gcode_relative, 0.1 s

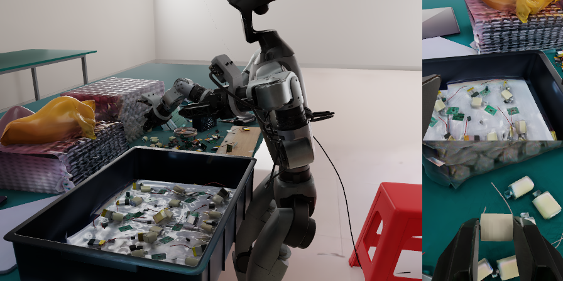R 407 -198 69, 62 -35 -70, -51 -86 -2, 21. L 156 284 267, 90 -35 -25, -35 -94 2, 82. Camera 17 1053 457, 13 -94 -32, -99 -14 0

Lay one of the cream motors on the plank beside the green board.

T1 G91 G1 X-12.3 Y-6.7 Z1.6 A-0.5 B-2.0 C2.8 S0.0
